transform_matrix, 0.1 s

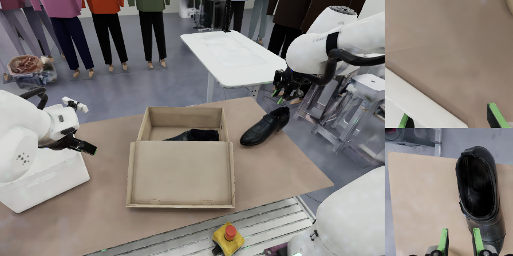R 471 -522 184, 30 4 -95, -94 -14 -30, 32. L 465 227 103, 41 -19 -89, -52 -85 -7, 83. Camera -83 2 617, 72 -22 -66, -28 -96 1
right matrix: 0.145 -0.944 0.296 0.471 -0.989 -0.141 0.035 -0.522 0.009 -0.298 -0.955 0.184; gripper: 0.032
left matrix: 0.745 -0.524 0.414 0.465 -0.493 -0.850 -0.187 0.227 0.449 -0.065 -0.891 0.103; gripper: 0.083

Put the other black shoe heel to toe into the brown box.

right matrix: 0.183 -0.936 0.302 0.476 -0.983 -0.175 0.053 -0.545 0.003 -0.306 -0.952 0.178
